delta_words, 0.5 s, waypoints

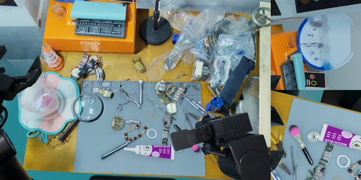R 212 885 97, 0 100 0, -24 0 97, 48. L -326 748 345, 29 28 92, 95 2 -30, 103. Camera 987, 0 96 28, 100 0 0

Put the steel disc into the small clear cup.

R left 53 down 52 near 17 tipaway 0 close 1
